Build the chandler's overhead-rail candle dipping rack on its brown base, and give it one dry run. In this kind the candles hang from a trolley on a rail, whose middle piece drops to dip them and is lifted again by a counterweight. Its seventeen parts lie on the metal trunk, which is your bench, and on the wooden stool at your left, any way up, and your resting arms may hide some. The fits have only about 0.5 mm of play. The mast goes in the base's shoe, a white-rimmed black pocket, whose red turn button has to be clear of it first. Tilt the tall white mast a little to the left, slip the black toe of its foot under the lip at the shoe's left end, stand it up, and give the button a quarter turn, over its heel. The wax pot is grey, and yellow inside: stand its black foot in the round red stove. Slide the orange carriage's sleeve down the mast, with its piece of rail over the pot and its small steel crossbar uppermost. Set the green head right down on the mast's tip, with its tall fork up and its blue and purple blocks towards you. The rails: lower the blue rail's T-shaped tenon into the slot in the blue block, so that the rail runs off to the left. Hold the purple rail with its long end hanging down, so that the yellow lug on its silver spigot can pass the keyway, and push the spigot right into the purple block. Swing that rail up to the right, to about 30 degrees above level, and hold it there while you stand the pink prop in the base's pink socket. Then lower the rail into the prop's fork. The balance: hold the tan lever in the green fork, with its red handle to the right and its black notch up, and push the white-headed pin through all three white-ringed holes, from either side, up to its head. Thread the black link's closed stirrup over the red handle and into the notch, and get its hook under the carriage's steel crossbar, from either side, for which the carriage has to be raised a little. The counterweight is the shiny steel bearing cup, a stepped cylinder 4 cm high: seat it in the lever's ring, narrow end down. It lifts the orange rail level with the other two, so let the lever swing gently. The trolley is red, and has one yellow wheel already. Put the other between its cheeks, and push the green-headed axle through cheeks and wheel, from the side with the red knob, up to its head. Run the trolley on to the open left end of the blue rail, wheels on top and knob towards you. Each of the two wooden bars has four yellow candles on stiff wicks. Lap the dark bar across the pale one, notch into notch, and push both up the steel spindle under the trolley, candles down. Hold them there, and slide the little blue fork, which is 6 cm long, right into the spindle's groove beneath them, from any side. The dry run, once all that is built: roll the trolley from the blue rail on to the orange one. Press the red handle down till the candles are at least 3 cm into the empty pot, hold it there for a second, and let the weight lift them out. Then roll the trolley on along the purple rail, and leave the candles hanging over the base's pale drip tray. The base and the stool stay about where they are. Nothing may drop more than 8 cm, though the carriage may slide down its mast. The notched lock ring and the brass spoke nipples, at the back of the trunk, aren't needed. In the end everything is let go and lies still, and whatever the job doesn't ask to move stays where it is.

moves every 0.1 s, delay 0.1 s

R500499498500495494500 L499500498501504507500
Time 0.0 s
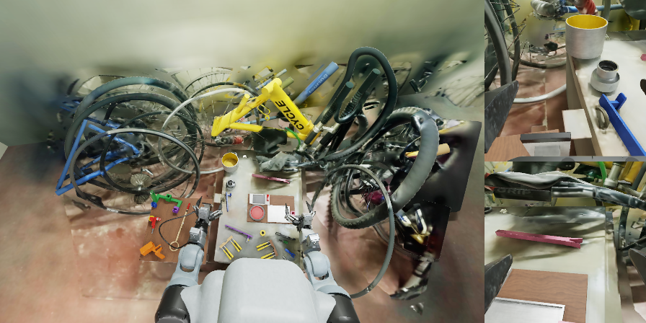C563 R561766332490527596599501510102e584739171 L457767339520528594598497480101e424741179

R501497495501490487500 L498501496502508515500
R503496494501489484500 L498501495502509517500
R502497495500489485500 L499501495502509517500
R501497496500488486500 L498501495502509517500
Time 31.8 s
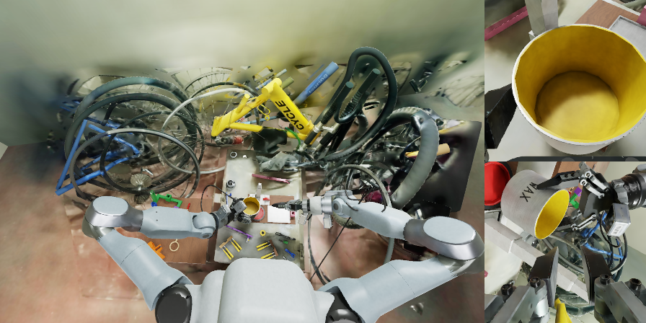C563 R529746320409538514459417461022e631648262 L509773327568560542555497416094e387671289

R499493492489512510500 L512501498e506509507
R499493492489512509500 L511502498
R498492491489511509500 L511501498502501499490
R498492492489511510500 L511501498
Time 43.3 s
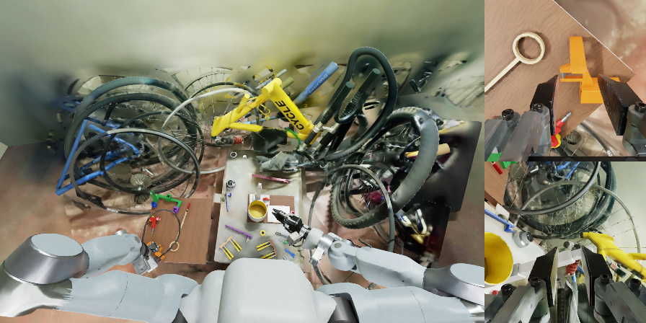C563 R527733311423516561509407536022e642656235 L395771273497600504420500440035e402607249

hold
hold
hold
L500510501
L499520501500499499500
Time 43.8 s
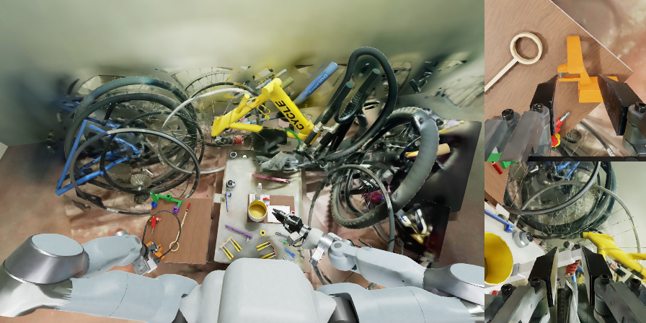C563 R527733311423516561509407536022e642656235 L395772273496600505419500441035e401609250

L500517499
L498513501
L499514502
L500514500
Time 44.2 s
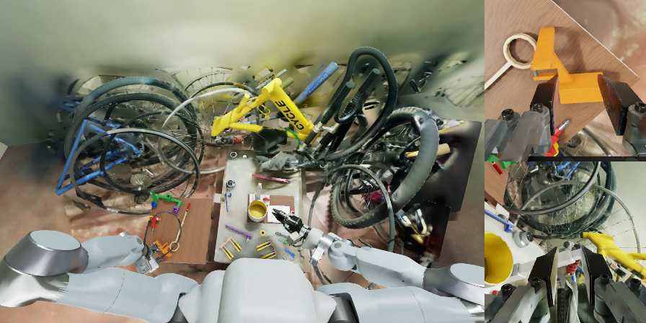C563 R527733311423516561509407536022e642656235 L395778273497600505420500440035e396613252

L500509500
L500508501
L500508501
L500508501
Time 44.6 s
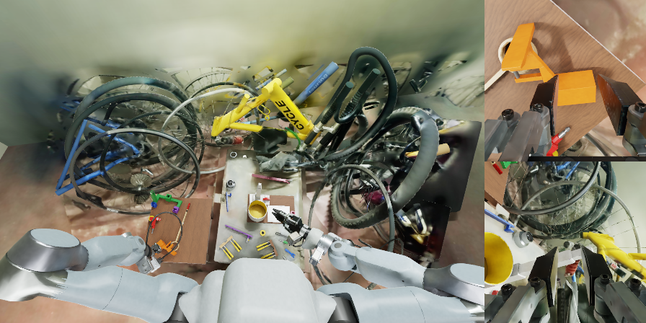C563 R527733311423516561509407536022e642656235 L395782273497600504420500440035e392617254

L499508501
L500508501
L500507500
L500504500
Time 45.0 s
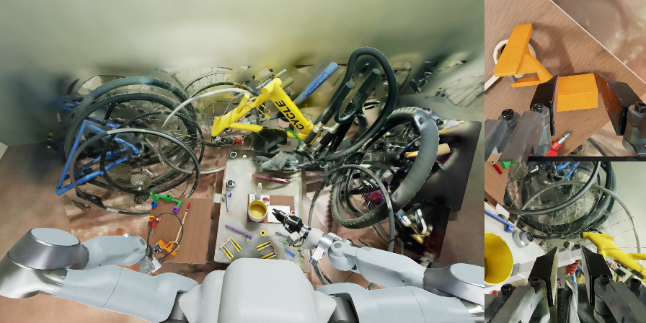C563 R527733311423516561509407536022e642656235 L395785273497600504420500440035e389620255

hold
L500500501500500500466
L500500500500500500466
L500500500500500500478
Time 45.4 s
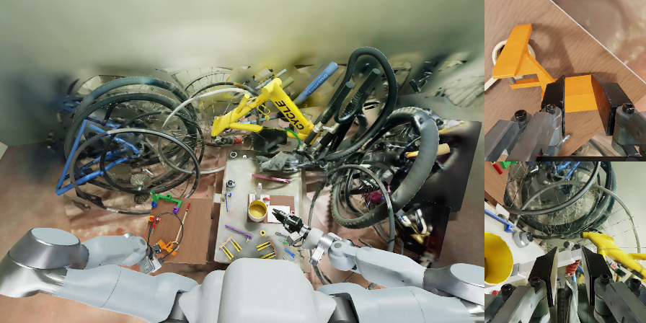C563 R527733311423516561509407536022e642656235 L394786273497600504420500440014e389621255

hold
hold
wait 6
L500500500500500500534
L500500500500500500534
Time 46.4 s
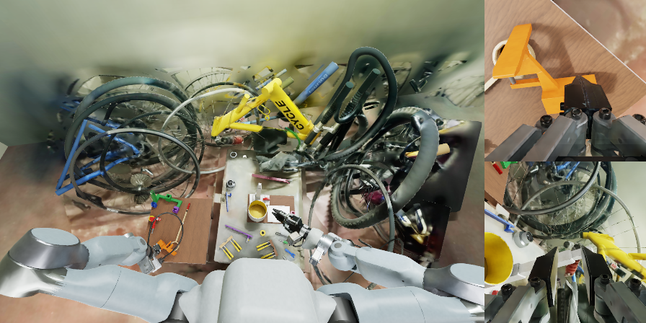C563 R527733311423516561509407536022e642656235 L394786273497600504420500440003e389621255

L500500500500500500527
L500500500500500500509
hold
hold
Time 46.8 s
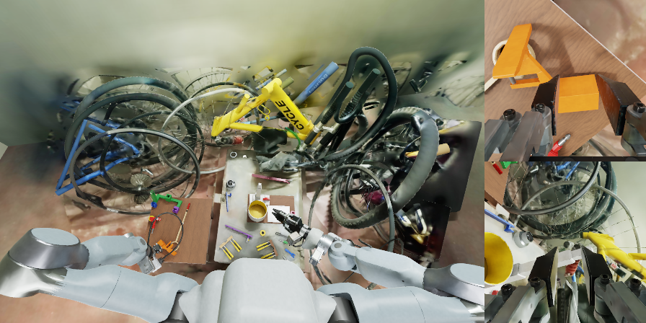C563 R527733311423516561509407536022e642656235 L394786273497600504420500440033e390620255

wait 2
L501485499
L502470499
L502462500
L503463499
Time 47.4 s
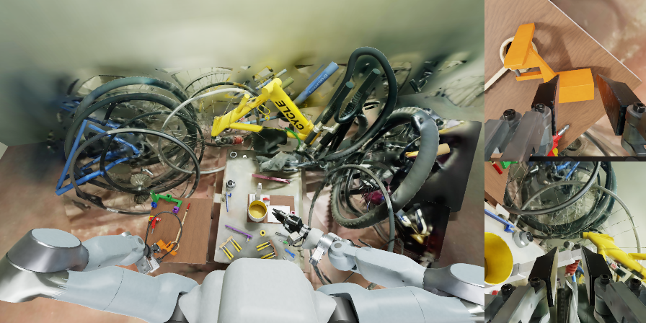C563 R527733311423516561509407536022e642656235 L395778272497600504420500440033e395614253

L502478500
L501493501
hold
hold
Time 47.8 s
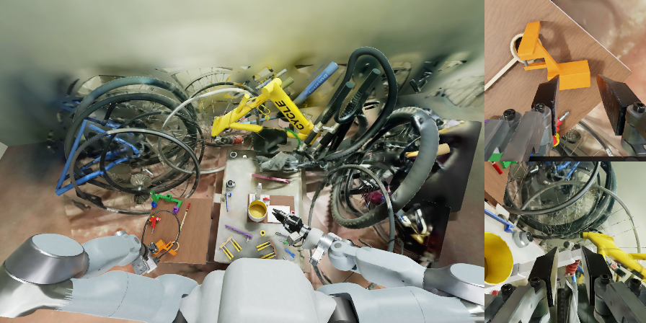C563 R527733311423516561509407536022e642656235 L395771272497600504420500440033e403607249

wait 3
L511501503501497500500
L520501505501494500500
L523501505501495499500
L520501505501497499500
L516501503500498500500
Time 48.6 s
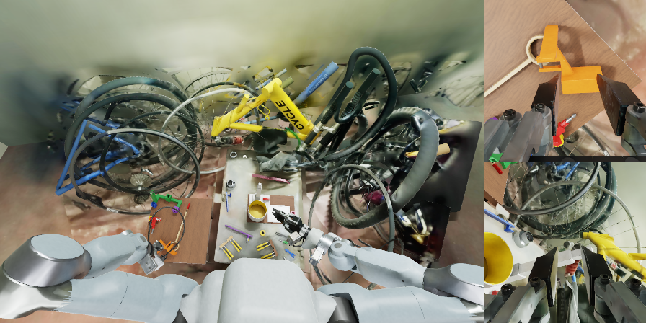C563 R527733311423516561509407536022e642656235 L401771274497600506425501434033e402607249

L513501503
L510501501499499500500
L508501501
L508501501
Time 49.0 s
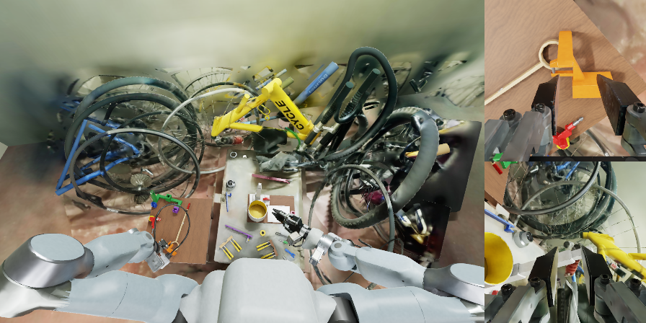C563 R527733311423516561509407536022e642656235 L406771275496600505426501432033e402607249

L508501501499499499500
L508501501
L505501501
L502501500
